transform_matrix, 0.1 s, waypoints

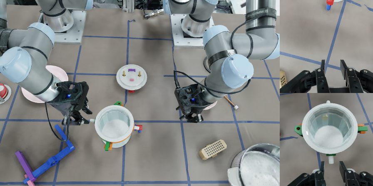R 588 -136 128, 7 41 -91, 98 -17 -1, 34. L 558 212 108, -4 -24 -97, -95 -30 11, 34. Camera 876 14 801, -50 5 -86, 1 100 5
right matrix: 0.160 0.985 0.067 0.588 0.893 -0.173 0.414 -0.136 0.420 -0.006 -0.908 0.128; gripper: 0.034
left matrix: 0.323 -0.946 -0.041 0.558 -0.923 -0.305 -0.236 0.212 0.211 0.114 -0.971 0.108; gripper: 0.034

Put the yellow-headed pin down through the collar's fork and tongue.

right matrix: 0.160 0.985 0.066 0.588 0.890 -0.173 0.422 -0.136 0.427 -0.009 -0.904 0.127
left matrix: 0.550 -0.833 -0.049 0.491 -0.832 -0.543 -0.116 0.302 0.070 0.104 -0.992 0.095
